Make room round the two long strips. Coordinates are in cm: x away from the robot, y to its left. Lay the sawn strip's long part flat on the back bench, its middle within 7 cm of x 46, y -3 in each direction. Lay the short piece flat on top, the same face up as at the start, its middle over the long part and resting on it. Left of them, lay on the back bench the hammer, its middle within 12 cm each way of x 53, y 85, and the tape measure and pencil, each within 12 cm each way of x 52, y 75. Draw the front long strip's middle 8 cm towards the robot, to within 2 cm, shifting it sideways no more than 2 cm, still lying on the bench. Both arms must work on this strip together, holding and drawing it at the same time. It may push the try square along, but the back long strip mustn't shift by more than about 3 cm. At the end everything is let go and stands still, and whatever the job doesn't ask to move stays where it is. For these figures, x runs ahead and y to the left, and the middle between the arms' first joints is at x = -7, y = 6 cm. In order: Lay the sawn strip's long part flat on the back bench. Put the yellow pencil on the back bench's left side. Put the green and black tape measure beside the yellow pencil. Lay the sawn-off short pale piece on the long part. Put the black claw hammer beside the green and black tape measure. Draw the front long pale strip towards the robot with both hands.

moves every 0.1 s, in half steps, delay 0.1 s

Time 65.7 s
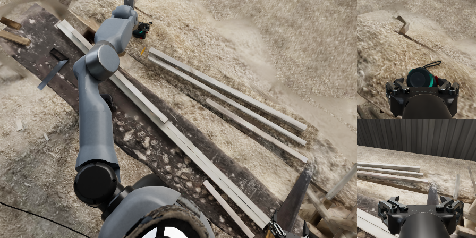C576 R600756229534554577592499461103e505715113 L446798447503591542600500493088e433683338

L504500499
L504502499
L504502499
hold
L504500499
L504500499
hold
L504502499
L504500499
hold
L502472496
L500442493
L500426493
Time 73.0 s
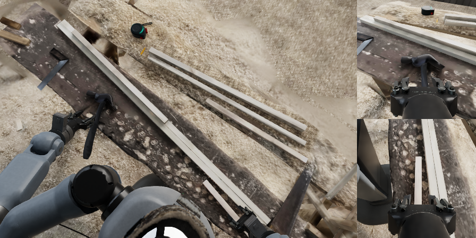C576 R551786229472590532576500565046e596669133 L398786334517578560596500473061e367676215

R493522504500502500500 L532546534502492499500
R487540509500504500500 L518548517
R491546501 L507546507499496498500
R499530498 L503526505
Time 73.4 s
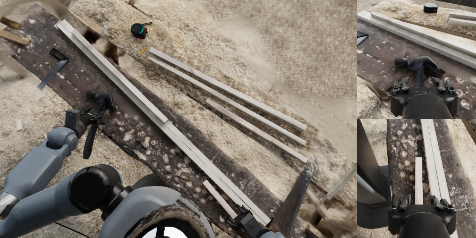C576 R548790231472590533577500564046e602667142 L404795340515577562597500477061e366688221

R504524499 L501518502
R508524502 L500518500
R508524502 L499518498
R508520502 L499516498
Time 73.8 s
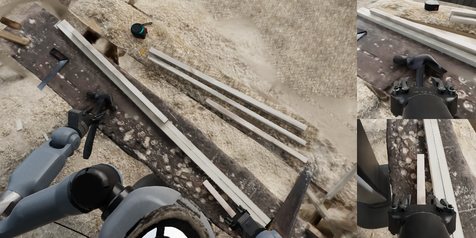C576 R547795230472590533577501564046e606667150 L404798341514577562598499478061e366691222

R508518502 L499512498
R508516502e508500523 L501512497
R509514503 L501510497
R509514499 L502510499
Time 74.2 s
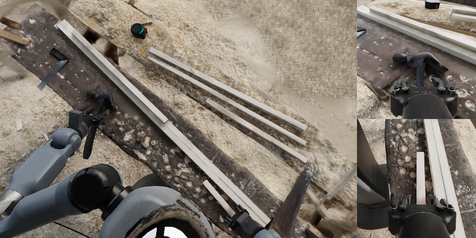C576 R547798231472590533577501564046e608667154 L404800341514577562598499478061e366692223

R507514500 L500510500
R508510502 L499510498
R509506503500502500460 L499506498498500501460
R509504503499502498460 L501504497498500501460
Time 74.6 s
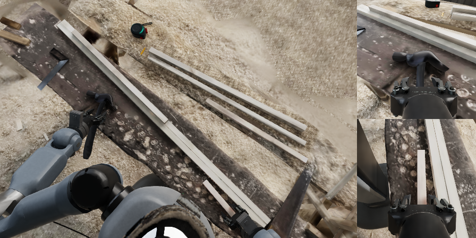C576 R547800230472590532577501564040e609668156 L404802341514577562598499478056e366693223

R509502503499502498467 L502502499500500500460
R507502503501500497478 L502500499500500500469
R507502503502500499478 L502500499500500500472
R506502501500500500478 L502500499500500500472
